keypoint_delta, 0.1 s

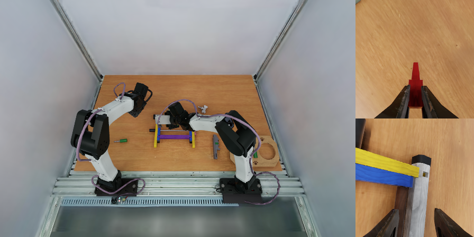R -71 798 470, -55 69 47, -11 -62 78, 36. L -244 767 515, -28 86 42, 57 -21 80, 13. Camera 858, 0 86 51, 100 0 0

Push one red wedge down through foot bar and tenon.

R497493506498485526503483513 L499490506527524457547518474
